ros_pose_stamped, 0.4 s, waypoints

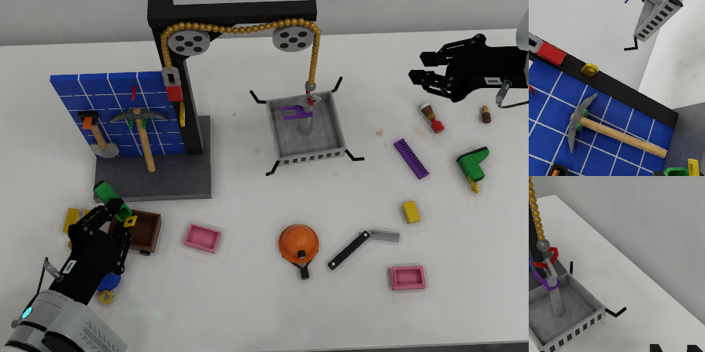R 505 -172 169, 45 62 -64, 81 -58 0, 24. L 367 224 76, 88 -37 -28, -42 -36 -83, 22. Camera 102 53 794, 39 -2 -92, -6 -100 0
right_pose: {position: {x: 0.5048, y: -0.1723, z: 0.1689}, orientation: {x: -0.806, y: -0.413, z: -0.378, w: 0.193}}
right_gripper: {position: 0.0244}
left_pose: {position: {x: 0.3674, y: 0.2239, z: 0.0759}, orientation: {x: -0.601, y: 0.530, z: -0.567, w: 0.192}}
left_gripper: {position: 0.0217}

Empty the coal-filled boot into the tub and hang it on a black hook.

right_pose: {position: {x: 0.5047, y: -0.1723, z: 0.1688}, orientation: {x: -0.806, y: -0.413, z: -0.378, w: 0.193}}
right_gripper: {position: 0.0248}
left_pose: {position: {x: 0.3709, y: 0.2273, z: 0.0704}, orientation: {x: -0.386, y: 0.700, z: -0.461, w: 0.385}}
left_gripper: {position: 0.0101}
